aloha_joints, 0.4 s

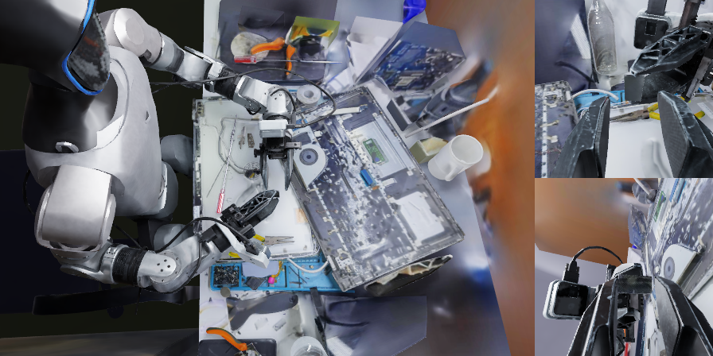R joints 19 -3 -10 -26 82 45 13, 240 -80 109, 82 57 0, 13 -20 -97, 23. L joints -31 24 -31 19 -27 -16 -66, 248 -53 106, -7 -100 0, -99 7 -12, 30. Camera 222 -244 712, 2 32 -95, 100 -5 0
[-0.540, 0.417, -0.543, 0.332, -0.469, -0.274, -1.158, 0.36, 0.325, -0.056, -0.174, -0.460, 1.432, 0.782, 0.225, 0.28]

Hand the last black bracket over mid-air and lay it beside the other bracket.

[-0.552, 0.378, -0.567, 0.337, -0.441, -0.261, -1.122, 0.35, 0.325, -0.057, -0.174, -0.461, 1.432, 0.782, 0.225, 0.00]
